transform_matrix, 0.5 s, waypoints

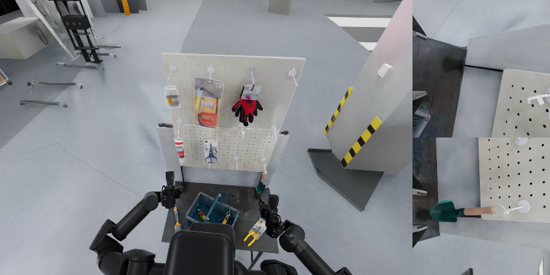R 449 -309 337, 87 -5 -50, -6 -100 0, 36. L 498 221 322, 67 3 -75, 13 -99 8, 61. Camera -113 -1 1406, 70 4 -71, 6 -100 0
right matrix: 0.495 -0.055 0.867 0.449 -0.029 -0.998 -0.047 -0.309 0.868 -0.002 -0.496 0.337; gripper: 0.036
left matrix: 0.735 0.126 0.666 0.498 0.145 -0.989 0.026 0.221 0.662 0.077 -0.745 0.322; gripper: 0.061

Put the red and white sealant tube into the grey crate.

right matrix: 0.496 -0.056 0.867 0.449 -0.029 -0.998 -0.048 -0.309 0.868 -0.002 -0.497 0.337; gripper: 0.037
left matrix: 0.276 -0.028 0.961 0.551 0.035 -0.999 -0.039 0.207 0.961 0.045 -0.274 0.483; gripper: 0.072
